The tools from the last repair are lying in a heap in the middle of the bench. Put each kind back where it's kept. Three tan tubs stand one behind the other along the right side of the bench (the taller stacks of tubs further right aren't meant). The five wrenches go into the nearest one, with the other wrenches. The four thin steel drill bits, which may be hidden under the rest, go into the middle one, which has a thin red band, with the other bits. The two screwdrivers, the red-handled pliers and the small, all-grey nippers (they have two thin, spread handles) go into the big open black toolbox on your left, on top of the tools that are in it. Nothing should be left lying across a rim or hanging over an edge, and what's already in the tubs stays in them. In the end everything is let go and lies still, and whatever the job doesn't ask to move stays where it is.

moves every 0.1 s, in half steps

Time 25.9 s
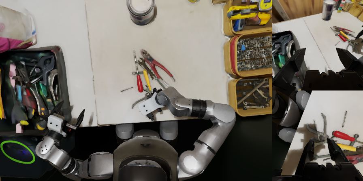C597 R500705218464590474448504586031e558654218 L428675220531559575593497464082e430672156

R481504476503478503500
R481504479503482503500
R483502483503484503500
R484500487503486503500
R484500490504486504500
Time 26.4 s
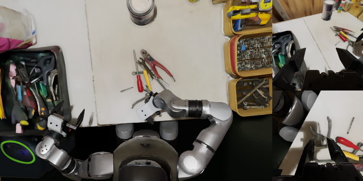C597 R499707214467590471440504580031e556655219 L428675220531559575593497464082e430672156

R484500490504488504500e489514503
R483500489503488503500
R484498490503490503500
R486496497503494503500
R490496499503496503500
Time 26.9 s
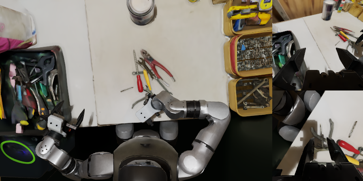C597 R498708212469590469436503576031e555657219 L428675220531559575593497464082e430672156

R490494499
R489494500
R489494500
R490496502
R494496503
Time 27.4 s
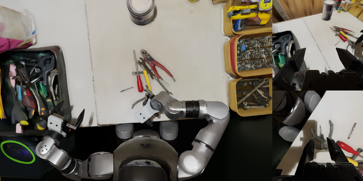C597 R497708212468590469435503576031e555657219 L428675220531559575593497464082e430672156

R496498501
hold
hold
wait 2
R497504500500498500488
R496508499500494500488
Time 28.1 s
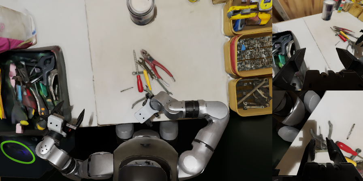C597 R496708212468590470434502575024e554657219 L428675220531559575593497464082e430672156

R496512499500494500493
R497514497500494500500
R496514496500494500500
R496514496499494499500
R496516496499494499500
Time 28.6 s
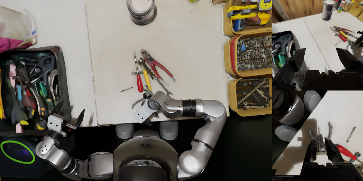C597 R495710212469590469431501572020e552658220 L428675220531559575593497464082e430672156

R497516497499494499500
R499514496499494499500
R500514494
R499514493
R499516493
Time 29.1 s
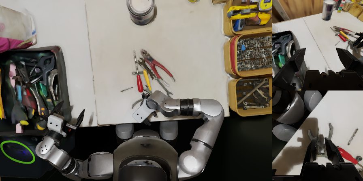C597 R494712211470590468428501570020e551659220 L428675220531559575593497464082e430672156

R497516492
R499516493
R499516493
R500516492
R498516490
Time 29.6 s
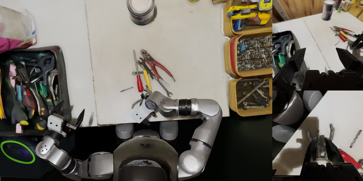C597 R493715210470590468428501570020e550661220 L428675220531559575593497464082e430672156

R500516492
R499518493
R499516493
R499514493
R500514492
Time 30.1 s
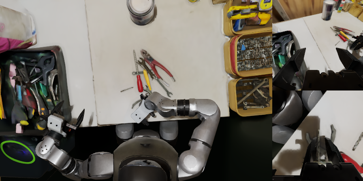C597 R492717210470590468428501570020e549662219 L428675220531559575593497464082e430672156

R498516490
R498516490
R500512492
R500500500500500500500
hold
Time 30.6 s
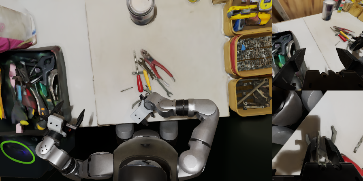C597 R492718209470590468428501569020e548663219 L428675220531559575593497464082e430672156

hold
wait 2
R500500497500500500480
R500500497500500500480
R500502497500500500492
hold
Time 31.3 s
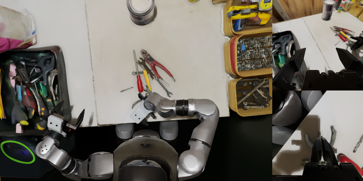C597 R492718209470590469428500570002e548663219 L428675220531559575593497464082e430672156

hold
hold
R501484499
R501466499
R500438500
R500418500
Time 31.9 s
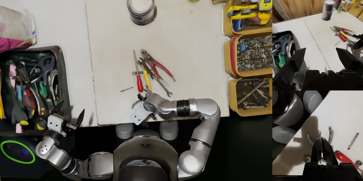C597 R492712209470590469427499569002e548660220 L428675220531559575593497464082e430672156

R501408499
R501406499
R501438499
R500470500
R501492501
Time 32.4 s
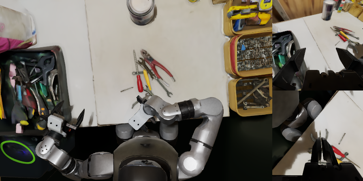C597 R491699209470590468427500569002e548654223 L428675220531559575593497464082e430672156

R501496504
R501496504
R501496504
hold
hold
hold
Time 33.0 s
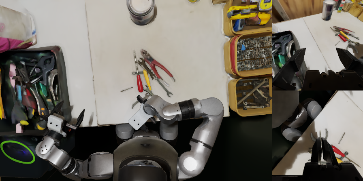C597 R492698209470590469428500569002e549654223 L428675220531559575593497464082e430672156

hold
R502500530500516500499
R503500557501534501499
R509500576501546501499
R512500579501548501499
R516498580503548503499
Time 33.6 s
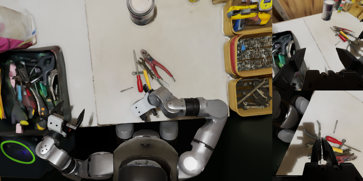C597 R494698222463590479448499586002e552653221 L428675220531559575593497464082e430672156

R522496580503548503499
R528494580503548503499
R532494582504548504499
R522496555503532503499
R525496552503532503499
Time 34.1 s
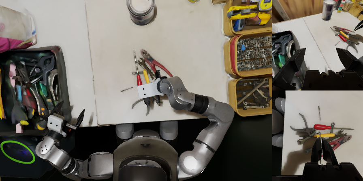C597 R499697236457590493476496597002e556653219 L428675220531559575593497464082e430672156

R532492559504536501499
R527494549504530501499
R533492552503532503499
R539492558504536504499
R534494548504530504499
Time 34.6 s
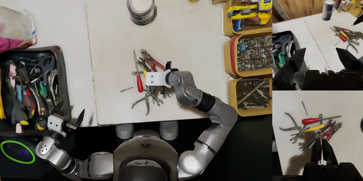C597 R507696248456590506502494600002e559653218 L428675220531559575593497464082e430672156

R537492548504532504499
R544488555506536503499
R540490548504532501499
R543488548506532503499e507508493
R551486550506536506499e508510491
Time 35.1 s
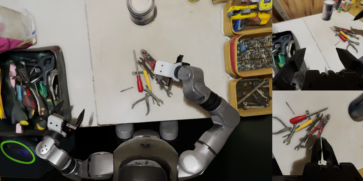C597 R514694257457588518524492597002e561653216 L428675220531559575593497464082e430672156

R547486546507530504499
R550484549509532503499
R560484550509536503499
R553486543507532501499
R557484542507534501499
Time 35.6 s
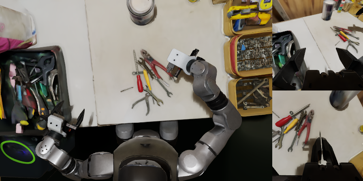C597 R524692266459586531545490589002e562653215 L428675220531559575593497464082e430672156

R563482542509536503499
R554484536507530501499
R560484533507532504499
R565482536507536504499
R557482531507530504499
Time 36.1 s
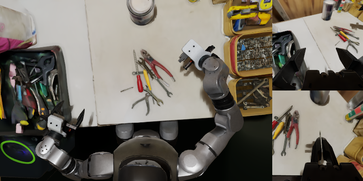C597 R537688274467583545566487574002e563653214 L428675220531559575593497464082e430672156

R563482528507532504499
R570478529509536506499
R561482523507532504499
R564482521507532504499
R572480520507536504499
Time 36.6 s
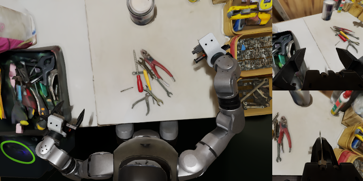C597 R547685279474580554580486558002e564652213 L428675220531559575593497464082e430672156

R564484518506530503499
R567482515507532504499
R575476515510534504499
R564478512509530503499
R567484506507532504499
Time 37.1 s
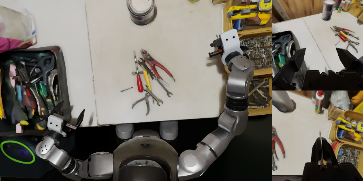C597 R562681282487576564593488534002e565651212 L428675220531559575593497464082e430672156

R574482505507536504499
R564482504507530504499
R571484499504532504499
R576478499507534504499
R565482499506528503499
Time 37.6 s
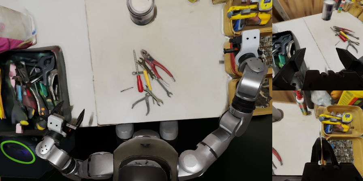C597 R575678283497573568599492513002e566650212 L428675220531559575593497464082e430672156

R568484494507530501499
R578482489509536503499
R566482489507530501499
R571492482504532504499
R576494479504536504499
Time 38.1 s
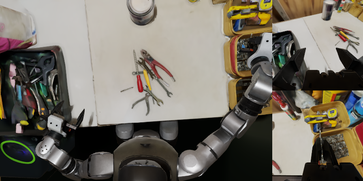C597 R589676280511570570599498487002e567649211 L428675220531559575593497464082e430672156

R565494482504530501499
R556516485503526500499
R554536485504524499499
R552544484501522499499
R531544491501512499499
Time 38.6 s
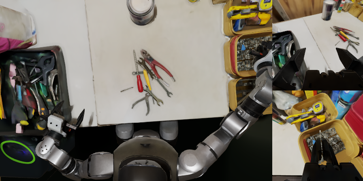C597 R600682277521569569595502469002e568651210 L428675220531559575593497464082e430672156

R517540497501506496499
R508542497
R508530500
R504522501
R504516501
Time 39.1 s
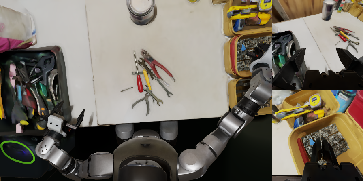C597 R601690276523569568594502466002e567655209 L428675220531559575593497464082e430672156

R504514499
R504512499
R506512497
R504512499
R504512499
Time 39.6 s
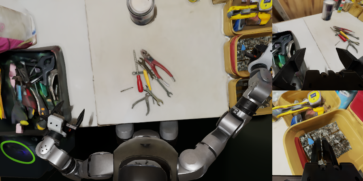C597 R601693276523569569594502466002e567657208 L428675220531559575593497464082e430672156

R503512497
R503506497
hold
R501496501500500497515
R501498501500500497515
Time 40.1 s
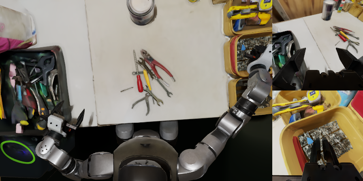C597 R602695275524569568594501466005e567658208 L428675220531559575593497464082e430672156

R501500501500500497511
hold
hold
hold
hold
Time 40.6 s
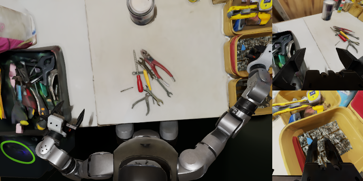C597 R602695276525569568594500466016e567657208 L428675220531559575593497464082e430672156

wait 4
R497454503499498499500
R496406507499496499500
R472400512494484497516
R445430513489474497516
R429478515486468494509
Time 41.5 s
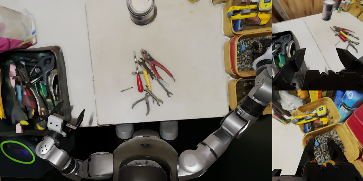C597 R597679279519569570597499474030e567650210 L428675220531559575593497464082e430672156

R427506515486468494500
R436520513489472494500
R434522513490472496500
R428522513491470494500
R434520513493472496500
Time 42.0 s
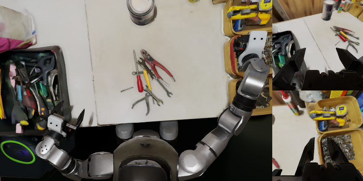C597 R581682282505574568600495498031e565651213 L428675220531559575593497464082e430672156

R432522509491470494500
R431524505490470496500
R434516508493472496500
R432516504494472494500
R428516502494468494500
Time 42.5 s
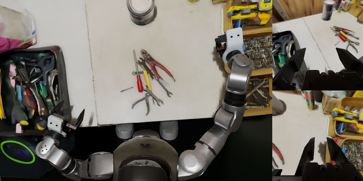C597 R566687283492578562598493520031e563653214 L428675220531559575593497464082e430672156

R434514502496470496500
R433520496493472496500
R428514497496470496500
R431510496497472497500
R432510492496470496500
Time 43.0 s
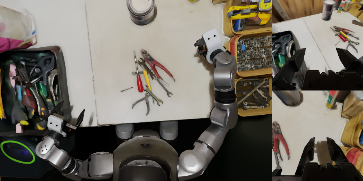C597 R550692282480581554590493544031e560655216 L428675220531559575593497464082e430672156

R428512491496468496500
R435508492497472497500
R433510488497470497500
R431508485497468497500
R438506487497472497500
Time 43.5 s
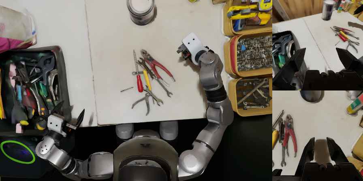C597 R534696278468585543575495566031e557657217 L428675220531559575593497464082e430672156

R435506484499472496500
R433508479499470496500
R438506481497470497500
R439504479499470499500
R436506474500468497500e477512509
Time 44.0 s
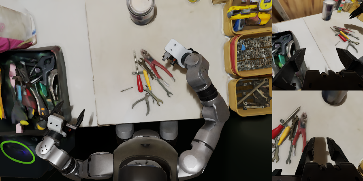C597 R521699273462586533560496580031e554657219 L428675220531559575593497464082e430672156

R440504475500472497500
R442504474500472497500
R445506468499470496500
R446502472500472497500
R443500469500470497500
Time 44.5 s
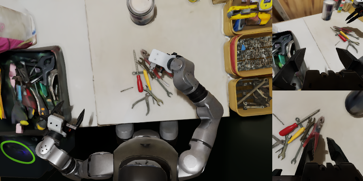C597 R507702264457588519537498593031e550660220 L428675220531559575593497464082e430672156

R440502464499468499500
R449500469500472497500
R450500465501470499500
R447500460501468499500
R453498465501472499500
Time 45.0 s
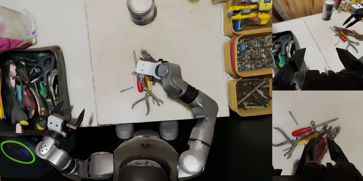C597 R496704254455589506513500599031e546660221 L428675220531559575593497464082e430672156

R453496462501470499500
R450498457501468499500
R456496462501472499500
R459498459501472499500
R461498459501472499500
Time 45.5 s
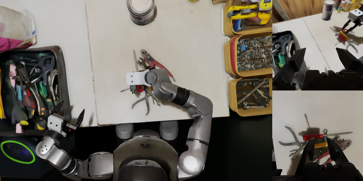C597 R487705243457590494491502600031e542660223 L428675220531559575593497464082e430672156

R461498459501472501500
R469502469503478500500
R473504476503482500500
R476504482503486500500
R480502489504488501500
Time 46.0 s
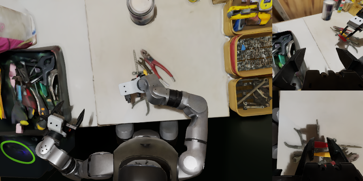C597 R481707235459590486475503597031e538661223 L428675220531559575593497464082e430672156

R483502492504492501500
R484500496504494501500
R486498497501494501500
R487498499
R487498499503496503500
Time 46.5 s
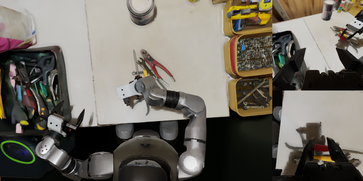C597 R480708232460590483469504595031e537662223 L428675220531559575593497464082e430672156

R487498499504496501500
R487498502
R490498504
R492494509
R494494511
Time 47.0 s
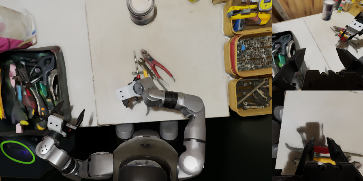C597 R479709230461590482466504594031e536662223 L428675220531559575593497464082e430672156

R494494511
R494494511
R494494509
R496494504
R497496503
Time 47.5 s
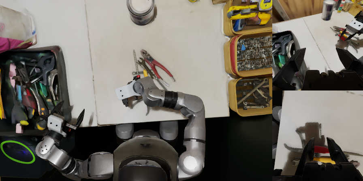C597 R478709232460590484467502594031e536662223 L428675220531559575593497464082e430672156

hold
hold
hold
hold
R494518500500498500489
R486536500500496500489
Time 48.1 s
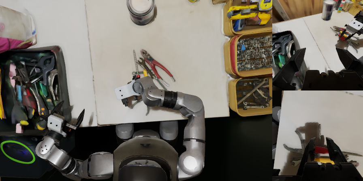C597 R477709232460590484467502594024e535663222 L428675220531559575593497464082e430672156

R486546497500496500493
R491546497
R494540494
R493536493
R494532494
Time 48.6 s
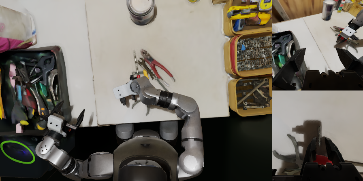C597 R474717232460590484466501594021e532666221 L428675220531559575593497464082e430672156

R494528494
R500518494
R503512494
R506514494499500499479
R506514494499500499479
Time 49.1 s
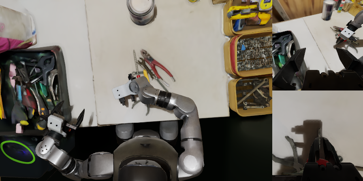C597 R473718231459590484465501593006e531667220 L428675220531559575593497464082e430672156

R506512497500502497491
R508512497
R508514497
R507512496
R507496496
R508478497
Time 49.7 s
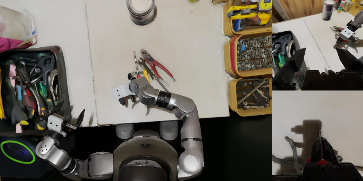C597 R473718231459590485465500594003e531666221 L428675220531559575593497464082e430672156

R507448496
R503424494
R501414490
R501412490
R503444491
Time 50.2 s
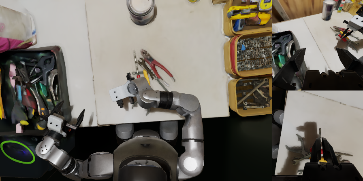C597 R473701232460591486465499594003e531659224 L428675220531559575593497464082e430672156

R503476491
R504498493
R503500497
R503500497
hold
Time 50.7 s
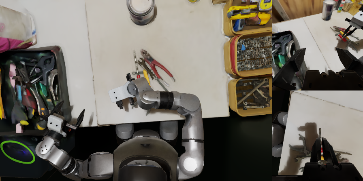C597 R474700231460590485466500594003e531658225 L428675220531559575593497464082e430672156

hold
hold
hold
R516500524499514499497
R532500551497528497497
